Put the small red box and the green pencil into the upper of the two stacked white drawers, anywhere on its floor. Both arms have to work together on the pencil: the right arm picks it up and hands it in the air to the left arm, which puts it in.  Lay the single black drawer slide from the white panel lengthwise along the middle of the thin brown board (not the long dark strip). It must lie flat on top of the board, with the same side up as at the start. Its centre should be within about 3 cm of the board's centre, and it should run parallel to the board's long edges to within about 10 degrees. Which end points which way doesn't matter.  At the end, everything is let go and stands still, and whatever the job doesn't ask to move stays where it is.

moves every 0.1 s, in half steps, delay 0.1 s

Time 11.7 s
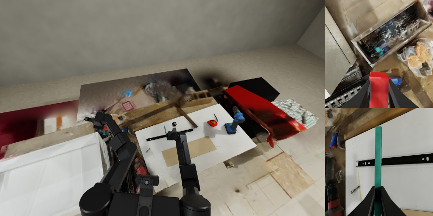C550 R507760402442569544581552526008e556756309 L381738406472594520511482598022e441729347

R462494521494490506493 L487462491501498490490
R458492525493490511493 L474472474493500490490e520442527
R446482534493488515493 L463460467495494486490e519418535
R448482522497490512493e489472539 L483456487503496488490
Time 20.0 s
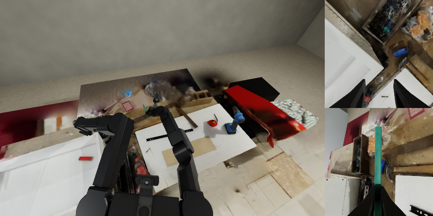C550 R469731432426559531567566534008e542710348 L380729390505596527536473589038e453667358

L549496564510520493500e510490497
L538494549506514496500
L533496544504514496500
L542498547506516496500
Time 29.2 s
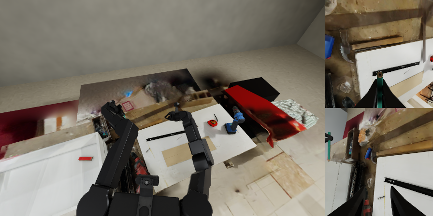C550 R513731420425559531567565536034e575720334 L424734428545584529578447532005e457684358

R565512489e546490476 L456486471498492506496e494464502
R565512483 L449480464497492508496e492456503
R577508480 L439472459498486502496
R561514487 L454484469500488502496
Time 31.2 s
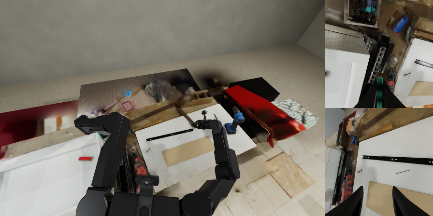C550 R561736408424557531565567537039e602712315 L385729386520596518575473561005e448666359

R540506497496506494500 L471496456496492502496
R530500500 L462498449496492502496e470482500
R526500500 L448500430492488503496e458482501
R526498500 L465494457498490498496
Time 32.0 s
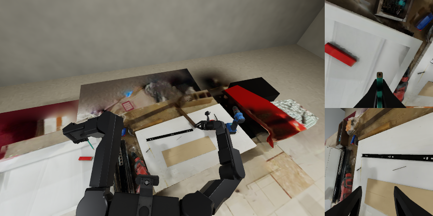C550 R567737406425559531566565536044e605707314 L373729370515598513572480567005e438665359

R528502500 L464514453494492502496
R528500498 L464520449492496503496
R532500498 L451524436490492503496
R530498500e512476497 L462518447492490501496
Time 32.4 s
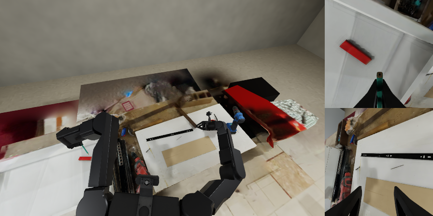C550 R570738406425559531566565536044e606706313 L364732360512599509569485570005e431669360

R530498500e512474497 L468522454494492502496
R534500497500504496500 L466526454494496504496
R534500497 L457536439490494503496e456560499
R528502498 L466526450492492501496e464546499
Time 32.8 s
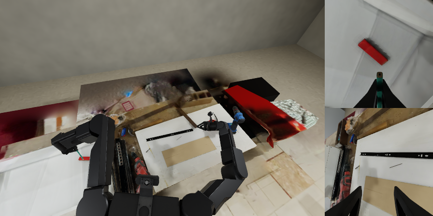C550 R572737405425559531566565536044e607704313 L358736353510599507568488572005e425674360

R530502498 L471536462492492505496
R532502498 L475546468494494504496
R536502497e508480497 L471562460492494505496
R530500500498506500500e508478497 L479544467494494500496
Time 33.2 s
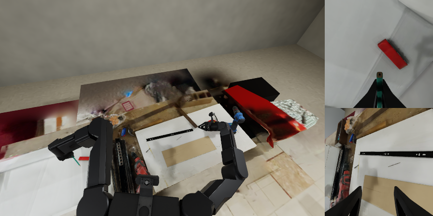C550 R574738405425558531566566537044e607703313 L352743345506600502565495576005e420683359

R534500497498506496500 L491550487496496500496
R534498497 L496564500498498502496
R534500497 L500576494
R540502497 L504576494498500498496
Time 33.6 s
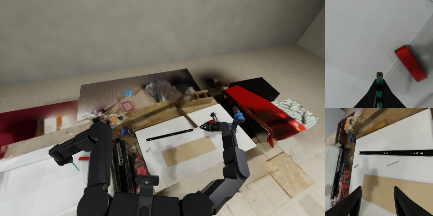C550 R577738404425559531566566536044e608701313 L349753341503600499562499578005e417693358

R542498495 L498570500500498500496e503560488
R546498494 L502562500e503554490
R546496496 L506552498
R546498496500506500500 L509528507500500496522
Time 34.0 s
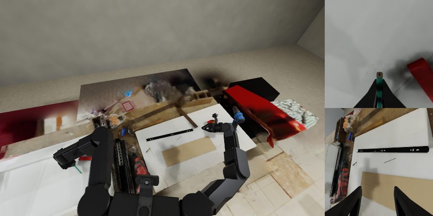C550 R582740403425559530567566536044e608701312 L348765339502600497561501579005e418703356

R544494497500506500500 L507514508502500498522
R534494499500506500500e504484500 L507490508502502498519
R526490502502506500500 L509472507
R522494500 L507446513504502502500
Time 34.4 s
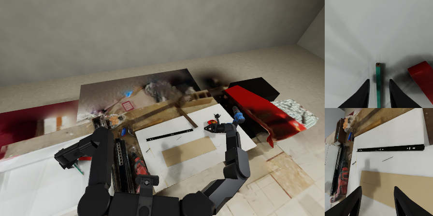C550 R585739402425559531567566536044e608700312 L348765340503600496562501579027e418703356

R518498499 L508422523506502506500
R516500499 L514426527504502504500
R516500499 L521434538504506504507
R514498501 L521436542506508504507e537466511
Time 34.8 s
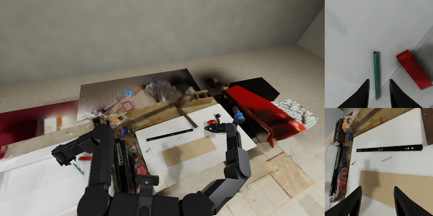C550 R586739402426559532567565535044e608699312 L349753343500600498563502578029e421696358

R510498501 L522430550506508506500e541462511
R504498502 L513452537506504506500
L517456545504506504500
L518454549502506504500
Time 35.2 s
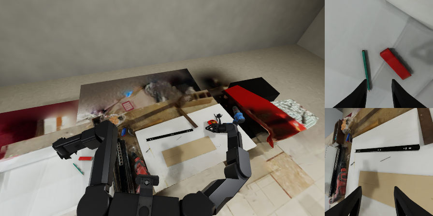C550 R588739402426559532568565534044e609699312 L351744349497600500565502576033e427691360

L521444571504510506500
L517458561506510504500
L515466561504510504508
L511468563502506504508
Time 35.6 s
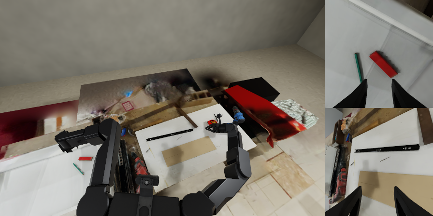C550 R588739402426559532568565534044e609699312 L353737357494600501567504574034e431687361

L515456585504512504500
L516464571506512502500
L511468567504510504500
L508470572502508504500e512468501
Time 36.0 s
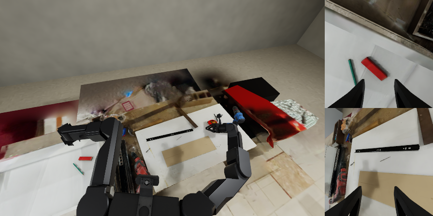C550 R588739402426559533568565534044e609699312 L354732368491600501568505573040e434684361

L511464591504512504500e510464501
L518468577508512499500
L518474571506512500507
L512472571504510502507
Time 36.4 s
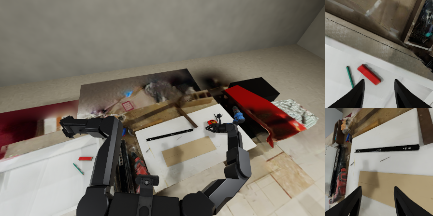C550 R588739402426559533568565534044e609699312 L354727379488599501570508571042e434681361

L509462588506514504500
L507468566508510501500
L505460562508510503500e494464498
L499450560506506504500e488460499
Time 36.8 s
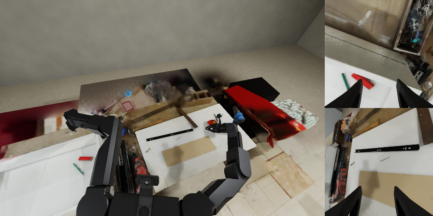C550 R588739402426559533568565534044e609699312 L355723390485599502574510567045e434679361

L504440576510510501500
L506460558508510501500
L506464554506506500500
L504458554
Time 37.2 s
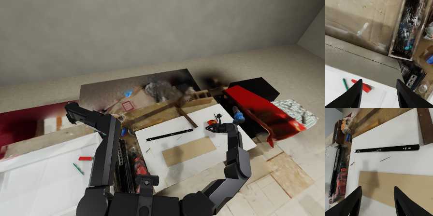C550 R588739402426559533568565534044e609699312 L355716400483598504576510565045e432675361

L505450562506506502500e476468496
L508452554506508502500e482466495
L512462545506506498500
L507474536506504498500
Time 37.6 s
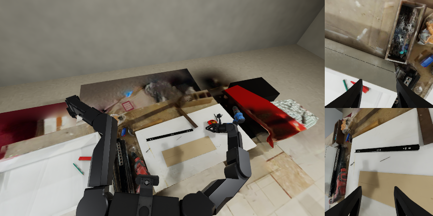C550 R588739402426559533568565534044e609699312 L356709409481598506576511564045e428672360

L504480528504504498500
L506480524
L506480524
L506482520
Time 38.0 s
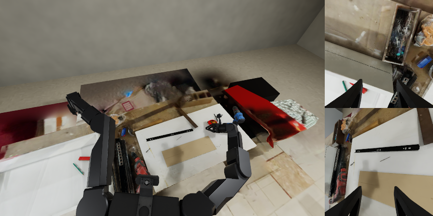C550 R588739402426559533568565534044e609699312 L356707412481598506577511563045e426672360

L503482518
L503480518
L503482516506500498500
L503486512506502498500
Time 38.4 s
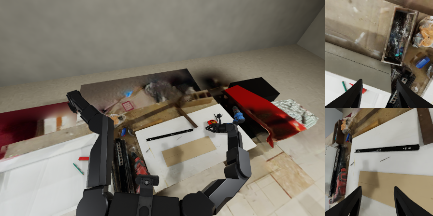C550 R588739402426559533568565534044e609699312 L356706414481598505577511563045e424672360

L505488508504502496500e496480498
L503488508e496480498
L503486508506500496500
L502486506506500498500
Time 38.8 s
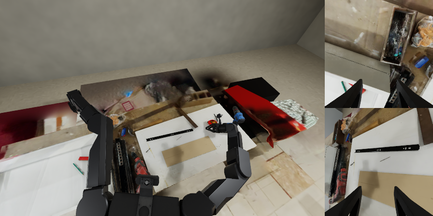C550 R588739402426559533568565534044e609699312 L356705415482598506577511563045e424671360

L502492504
L502496502
hold
hold
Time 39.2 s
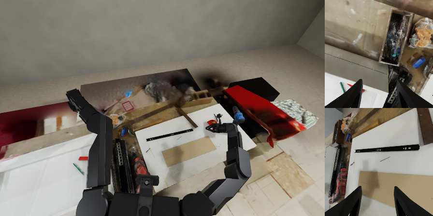C550 R588739402426559533568565534044e609699312 L357704416483598508577509563045e423670359

hold
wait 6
Le500502500
L496502502500502502500e500508500
L492502507502504506500e500516502
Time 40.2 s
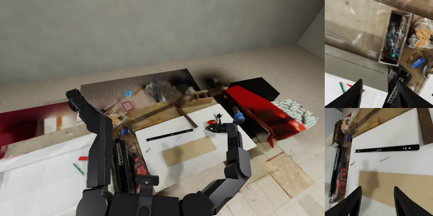C550 R588739402426559533568565534044e609699312 L357704416483598508577508563045e423670359

L489504511505504510500e498528502
L485510511503504514500e498540504
L489520517503508516500e500552504
L492520523504512520500e500558504
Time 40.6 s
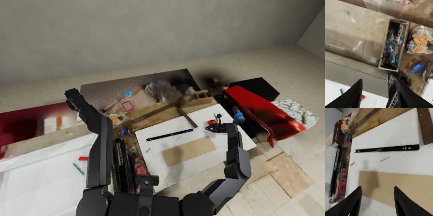C550 R588739402426559533568565534044e609699312 L354702420478596517580507560045e422674360

L494512527504512524500e500560502
L507510538506516524500e502562500
L522510546506524526500e504566500
L534512556506530528500e504570498
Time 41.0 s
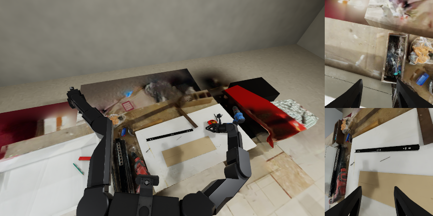C550 R588739402426559533568565534044e609699312 L353702427469591528584513552045e420684359

L545514559506532530500e504572494
L561520563506536530500e503572492
L579526566506540530500e505572490
L602536570504546528500e505572488
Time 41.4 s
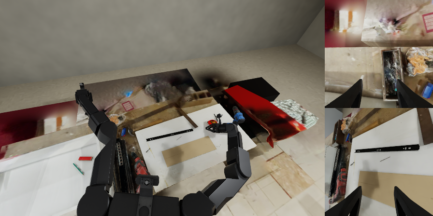C550 R588739402426559533568565534044e609699312 L362702440463581546592523533045e419696358

L622550569502552528500e505570486
L641564563500556526500e505568484
L663582554496558522500e509568481
L680598540493562519500e511566481
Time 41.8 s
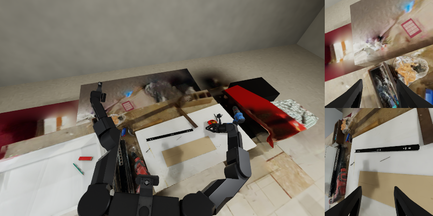C550 R588739402426559533568565534044e609699312 L383708452471574561594533504045e418706355

L692614523491564515500e510564479
L699630503489564513500e512564477
L701644482487564509500e514562477
L700648461484564505500e516558477
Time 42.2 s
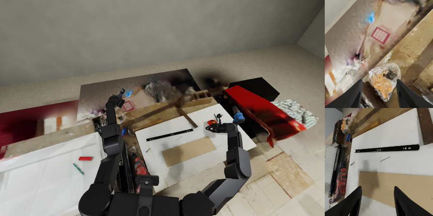C550 R588739402426559533568565534044e609699312 L423729456499575566583538458045e418717351

L694650439482562501500e518554477
L687650421480558498500e518550477
L675648404478556498500e520548476
L660640393476554496500e520544476
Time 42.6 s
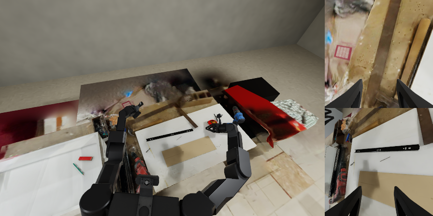C550 R588739402426559533568565534044e609699312 L457754444526581552560529426045e420726347

L644628387475548494500e520542476
L624614386477540494500e518538479
L608604387477536494500e516538477
L590592393479532494500e516534479
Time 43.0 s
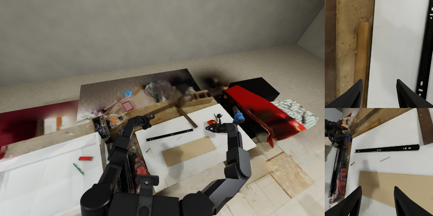C550 R588739402426559533568565534044e609699312 L480773425543585531538514409045e422731344

L577570410483526493500e517526483
L557554429488520497500e513520487
L542538449492514497500e511516489
L530524468494508498500e510512493
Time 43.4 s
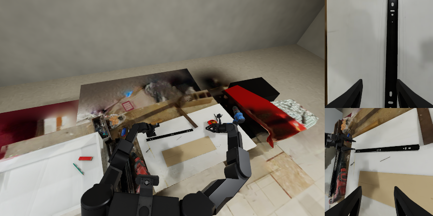C550 R588739402426559533568565534044e609699312 L487781415549585521529507404045e423734342

L524516476496504498500
L524516478496504498500
L524516476496504498500
L522516476496504498500
L524516476496504498500
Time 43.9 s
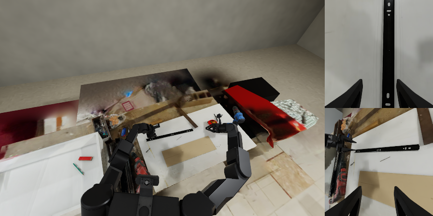C550 R588739402426559533568565534044e609699312 L489782413550585519528506404045e423735342

L519514483
L509506491
hold
hold
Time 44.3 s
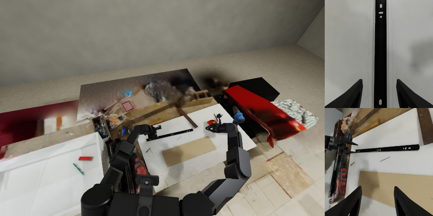C550 R588739402426559533568565534044e609699312 L491783411550585517526504404045e424736341

hold
L498516500
L498532500
L492546499
L492548499
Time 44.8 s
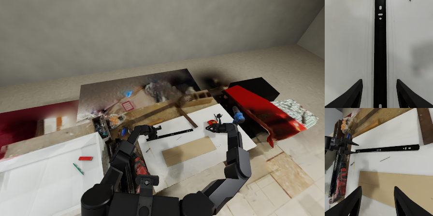C550 R588739402426559533568565534044e609699312 L492787411552584518526505404045e425736342

L496536500
L498526500
L498516502
L498512504
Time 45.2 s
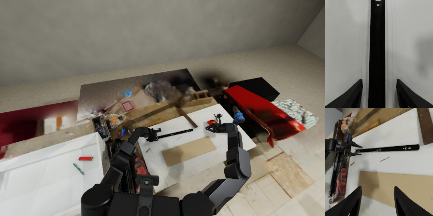C550 R588739402426559533568565534044e609699312 L491793410551584517526503404046e425735342

L498508506500502502483
L498502506500502502483
L497500508500500504490
L494498506
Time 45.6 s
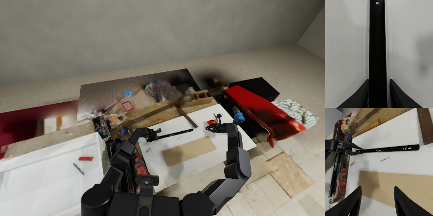C550 R588739402426559533568565534044e609699312 L492794410552584516525503403027e426735342

L494498506
L494498506
L494500506
L494504506
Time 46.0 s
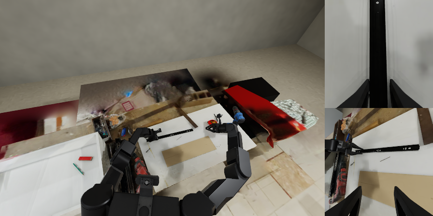C550 R588739402426559533568565534044e609699312 L492794410552584516525503403027e426735343

L496504504500498502473
L498504500500500502473
L500504498500500500478
L498504498500500500478
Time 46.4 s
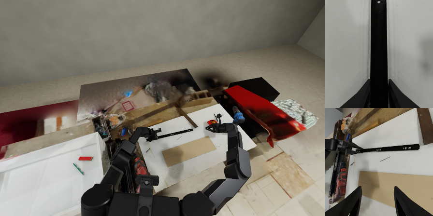C550 R588739402426559533568565534044e609699312 L492794411551584517526504403024e426734343

L498504498500500500478
L498486498
L498468498
L502438500
L506416502502500494490
L502436506505500492490
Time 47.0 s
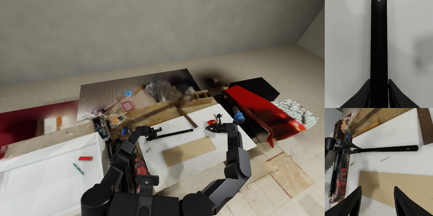C550 R588739402426559533568565534044e609699312 L492787409547587514524503403024e426735342

L501464510507498491490
L492490507
L492494503
L492494503
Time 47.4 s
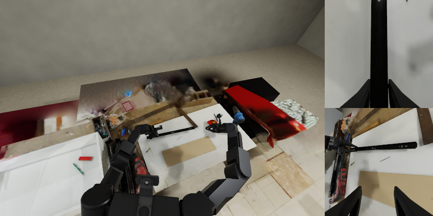C550 R588739402426559533568565534044e609699312 L493783410549585516524505403024e425735342

L492494503
L494496502
L498496502
hold
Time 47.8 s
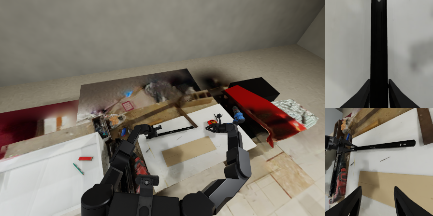C550 R588739402426559533568565534044e609699312 L492783411550585517525505403024e425736341

hold
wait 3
L515500485
L528498472
L551498454500498498490
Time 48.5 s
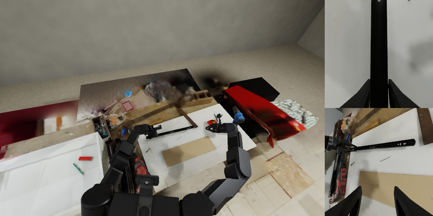C550 R588739402426559533568565534044e609699312 L492783409549585518527505404024e425738339

L564496447
L571488452502504494490
L573484452502504494490
L565486455502498498490
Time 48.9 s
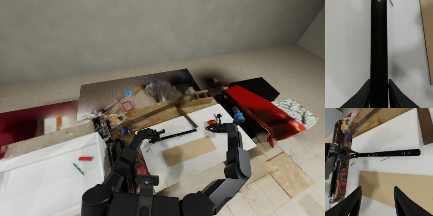C550 R588739402426559533568565534044e609699312 L500783401548586519529504404024e428746333

L566490451
L574492442
L572488444502500496490
L564490449
